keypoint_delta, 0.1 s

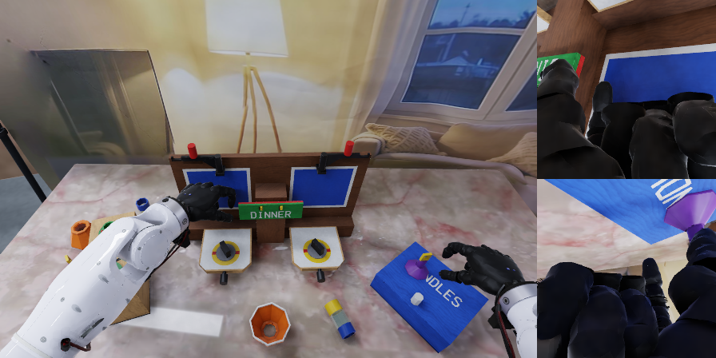R 410 604 337, -64 66 40, -52 0 -85, 31, tips -17 -129 180, -14 -172 183, -18 -134 104, -4 -136 98, 14 -135 95. L -89 555 456, 87 49 2, -2 0 100, 23, tips 12 137 194, 12 170 182, 1 131 108, 14 131 99, 30 132 94. Camera 723, 0 70 71, 100 0 0

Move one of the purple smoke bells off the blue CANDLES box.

R497499496506500507499500501t500500500i500500500 L487501499501499506501499497i501499500
